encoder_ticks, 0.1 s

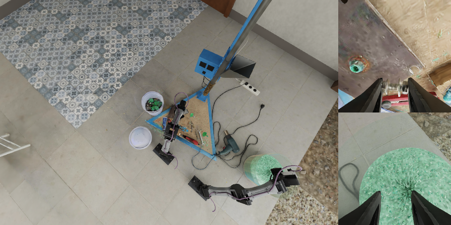R joints -31 130 137 -55 0 0, 503 -533 263, 57 -34 -74, -51 -86 0, 36. L joints 20 123 92 -62 0 41, 371 366 61, -3 -1 -100, -36 -93 2, 29. Camera 79 228 1362, 19 17 -97, 66 -75 0
1690,3529,3606,1422,2045,2046,36,2276,3442,3095,1348,2046,2514,29

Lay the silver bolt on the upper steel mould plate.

1690,3529,3606,1422,2045,2046,36,2332,3433,3094,1369,2044,2482,24
